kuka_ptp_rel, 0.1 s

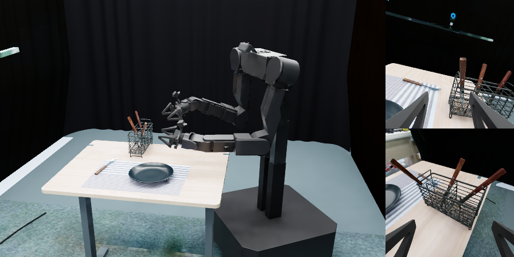R joints 1 5 -1 -114 -6 0 42, 449 -217 183, 95 3 -32, 3 -100 -1, 99. L joints 15 2 -18 76 19 -14 6, 535 -1 163, 85 -49 18, -52 -82 26, 55. Camera 987 1689 829, -32 -88 -34, -94 34 0

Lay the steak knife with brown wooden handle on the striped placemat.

R: GRIP(99.2)
L: PTP_REL {A1 0.70, A2 -0.38, A3 -1.31, A4 -1.05, A5 1.41, A6 0.41, A7 1.50}
L: GRIP(54.3)
